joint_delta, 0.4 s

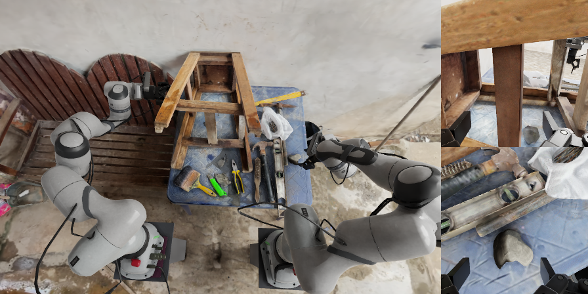R joints 100 -46 -137 -136 -12 162 -97, 447 -448 65, 18 44 -88, 91 -42 -2, 88. L joints -129 -87 119 -72 -12 115 105, 723 232 199, 10 -97 -21, -98 -12 13, 88. Camera -21 -47 1244, 40 3 -92, 5 -100 -1

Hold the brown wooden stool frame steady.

R505490494506489514496500 L483504513525483480511500
